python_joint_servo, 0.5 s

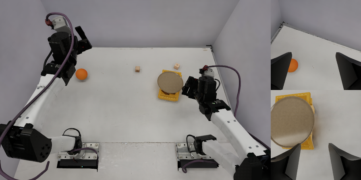R joints 8 55 30 -10 9 23, 295 -275 146, 82 -2 -58, -16 -97 -19, 57. L joints -8 75 70 -5 -18 -13, 435 293 352, 96 19 -19, 23 -95 22, 92. Camera -115 15 870, 49 0 -87, 0 -100 0
right.servo_j([0.135, 0.962, 0.530, -0.179, 0.156, 0.406])
right.gripper.move(0.057)
left.servo_j([-0.140, 1.310, 1.217, -0.081, -0.321, -0.222])
left.gripper.move(0.092)

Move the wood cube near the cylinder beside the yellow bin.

right.servo_j([0.245, 1.352, 0.793, -0.061, 0.265, 0.461])
right.gripper.move(0.056)
